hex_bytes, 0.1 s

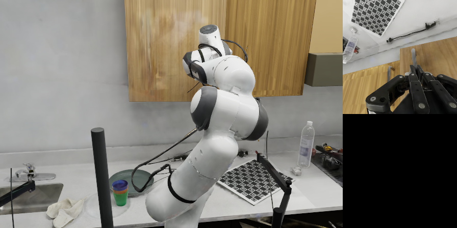R 204 324 1405, 19 78 60, -95 0 30, 9. Camera 907, 0 32 95, 100 0 0

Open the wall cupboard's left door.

86E7F87A680A7FF816FEA
